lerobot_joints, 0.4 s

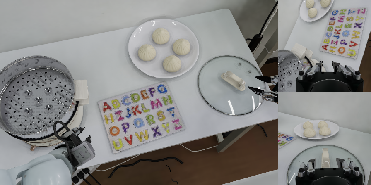R joints -55 16 -12 58 69 22 -48, 468 -527 104, 73 50 -47, 57 -82 0, 57. L joints 123 34 -70 -139 -78 40 -27, 393 127 245, 53 -22 -82, -83 -34 -44, 25. Camera 118 33 1071, 40 -11 -91, -26 -96 0
{"right_j1.pos": -54.7, "right_j2.pos": 15.8, "right_j3.pos": -12.0, "right_j4.pos": 58.2, "right_j5.pos": 68.7, "right_j6.pos": 22.4, "right_j7.pos": -47.9, "right_grip.pos": 68, "left_j1.pos": 122.9, "left_j2.pos": 33.8, "left_j3.pos": -70.0, "left_j4.pos": -138.6, "left_j5.pos": -78.5, "left_j6.pos": 39.5, "left_j7.pos": -27.5, "left_grip.pos": 30}

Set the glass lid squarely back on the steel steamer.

{"right_j1.pos": -54.7, "right_j2.pos": 15.8, "right_j3.pos": -12.0, "right_j4.pos": 58.2, "right_j5.pos": 68.7, "right_j6.pos": 22.4, "right_j7.pos": -47.9, "right_grip.pos": 70, "left_j1.pos": 122.1, "left_j2.pos": 28.5, "left_j3.pos": -62.4, "left_j4.pos": -130.5, "left_j5.pos": -92.1, "left_j6.pos": 35.3, "left_j7.pos": -20.1, "left_grip.pos": 30}
